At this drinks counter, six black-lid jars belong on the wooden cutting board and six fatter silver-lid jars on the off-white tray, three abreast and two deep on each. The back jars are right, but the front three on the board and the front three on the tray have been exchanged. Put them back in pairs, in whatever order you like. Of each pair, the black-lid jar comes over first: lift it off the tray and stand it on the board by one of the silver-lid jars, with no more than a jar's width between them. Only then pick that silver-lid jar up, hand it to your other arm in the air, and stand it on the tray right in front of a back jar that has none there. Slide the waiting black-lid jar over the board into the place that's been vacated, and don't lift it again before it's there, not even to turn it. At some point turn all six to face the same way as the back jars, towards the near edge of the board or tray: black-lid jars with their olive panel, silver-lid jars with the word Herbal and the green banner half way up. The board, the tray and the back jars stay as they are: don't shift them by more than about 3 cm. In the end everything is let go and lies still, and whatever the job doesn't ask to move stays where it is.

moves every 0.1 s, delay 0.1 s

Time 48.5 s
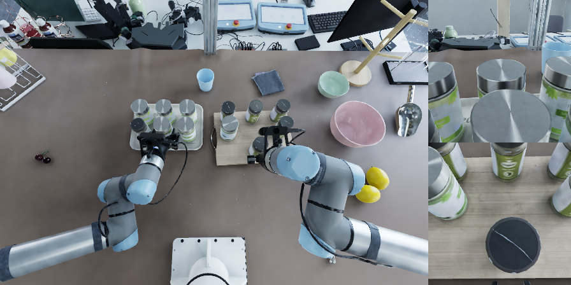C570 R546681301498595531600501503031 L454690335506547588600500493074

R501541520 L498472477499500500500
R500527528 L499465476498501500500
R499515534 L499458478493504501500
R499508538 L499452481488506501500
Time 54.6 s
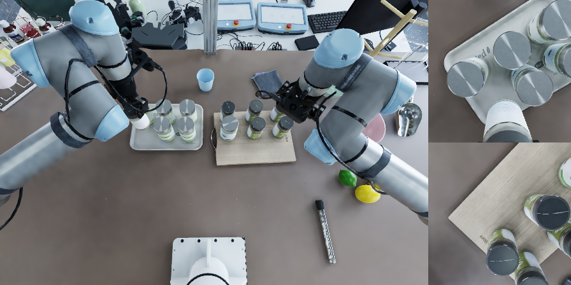C570 R571654335509599510426500568088 L439649331493599487588500452057

L611484472500450500490
L615492471500448500490
L618497470500448500490
L619498470500447500490
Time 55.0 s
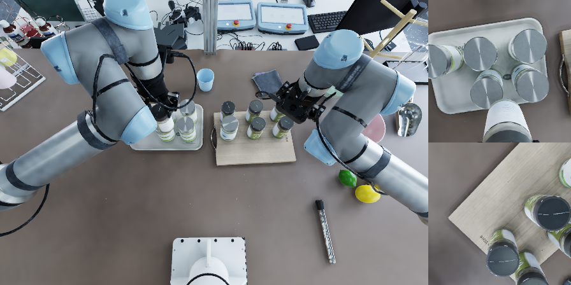C570 R571654335509599510426500567088 L464644325498599486600501491057

L619499471500447500490
L619502471500447499490
L619505471500448499490
L609520473500452499490
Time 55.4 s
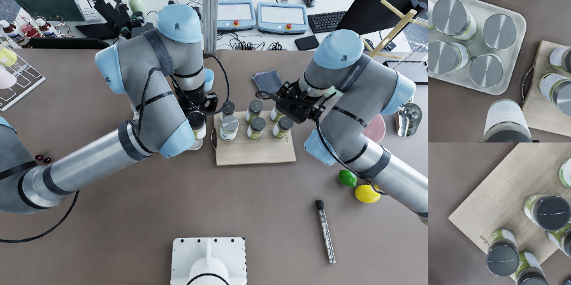C570 R571654335509599510426500568088 L492644318504599487594501535057

L598535475500457500490
L572560482500466500490
L549581487500474500490
L529586492500483500490
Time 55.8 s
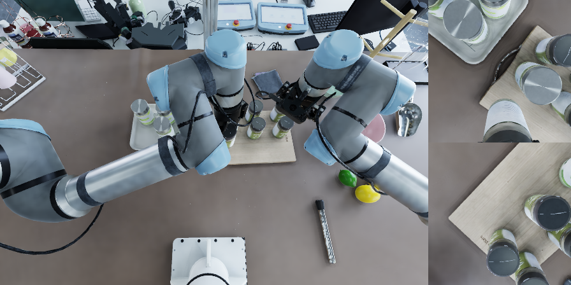C570 R571654335510599510426500568088 L516652312509599489575501566057

L515586495500490500490
L506570497500494500490
L502554498
L500535499
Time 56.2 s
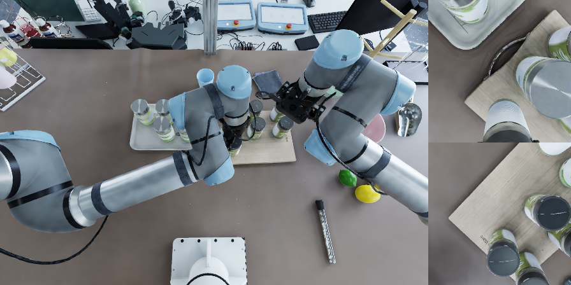C570 R571654335510599510426500568088 L521673310510599490567500574057

L500520499
L499511500
L499505500
L499503500
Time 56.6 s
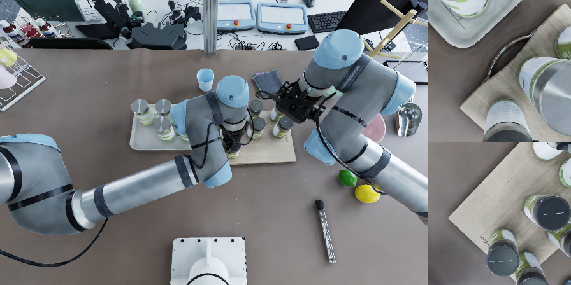C570 R571654335509599510426500568088 L521678310510599491566500575057

hold
hold
hold
hold
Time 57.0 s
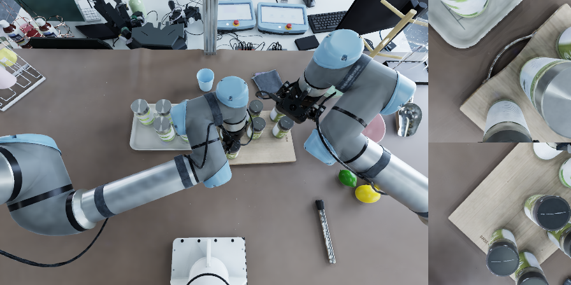C570 R571654335509599510426500568088 L521678310510599491566500575057

hold
L500499500500500500514
L500499500500500500513
L500492500500500500513
L500484500500500500513
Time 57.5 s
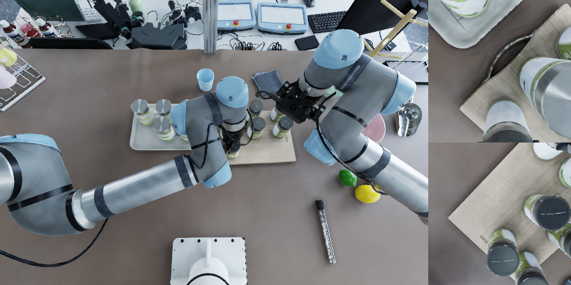C570 R571654335509599510426500568088 L521678310510599491566500575057

L492463500501503501513
L485444501501505501500
L461437501504513504518
L439437501507521506518
